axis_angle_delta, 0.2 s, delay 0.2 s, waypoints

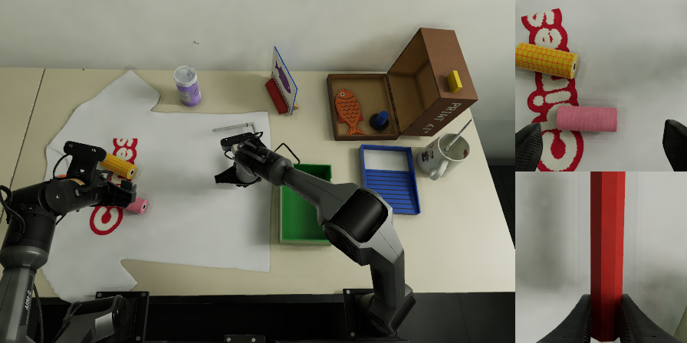R 335 0 45, 17 5 -98, 25 -97 0, 20. L 263 296 188, 46 -10 -88, -22 -97 0, 88. Camera 2 -1 874, 39 -3 -92, -2 -100 3

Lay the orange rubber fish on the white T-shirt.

right position: 1.1 0.1 -1.4; rotation: 0.29 -0.93 0.24 1.5; gripper: 0.5
left position: 0.0 0.0 0.0; rotation: -0.22 -0.88 0.43 0.2; gripper: 8.8
